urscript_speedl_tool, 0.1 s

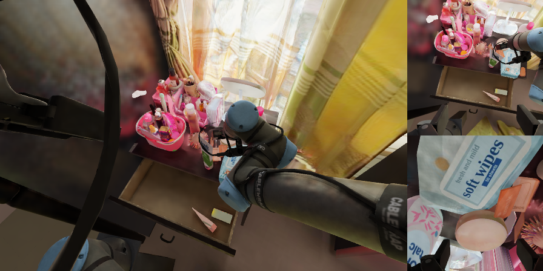R 47 611 432, -5 90 42, -99 0 -12, 87. L -176 184 151, 9 91 42, 98 0 -20, 88. Camera 696, -8 81 59, 100 10 0

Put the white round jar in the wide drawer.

speedl(in_tool([-0.008, 0.000, 0.045, 0.01, -0.05, 0.03]), a=5) # right
rq_move(1) # right
speedl(in_tool([0.000, 0.000, 0.000, 0.00, 0.00, 0.00]), a=5) # left
rq_move(0) # left
